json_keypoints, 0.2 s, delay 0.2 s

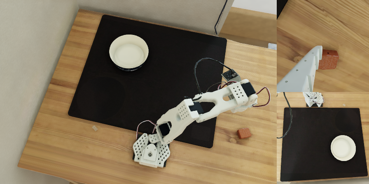R 148 -231 74, 9 -16 -98, 60 -78 18, 47. Camera -197 1 853, 38 8 -92, 22 -98 0
{"arm": {"points": [137.3, -211.2, 192.0, 127.6, -204.6, 67.9, 167.9, -256.7, 80.1]}}

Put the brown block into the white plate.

{"arm": {"points": [88.3, -246.7, 169.4, 76.2, -226.7, 47.0, 104.9, -287.3, 52.7]}}
